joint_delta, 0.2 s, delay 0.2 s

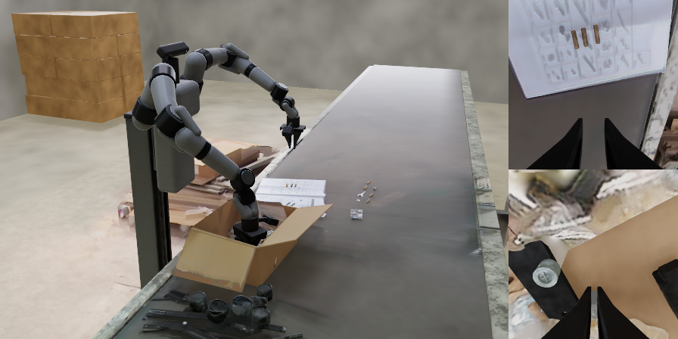R joints -60 47 -87 -80 35 41 -30, 401 -291 17, 0 1 -100, 86 -51 0, 5. L joints -70 84 -82 -103 2 10 -60, 350 392 176, 0 0 -100, -100 -2 0, 18. Camera 903 -1660 839, -32 89 -34, 94 34 0

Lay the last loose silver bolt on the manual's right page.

R458508498474510522478495 L500500500500500500500501
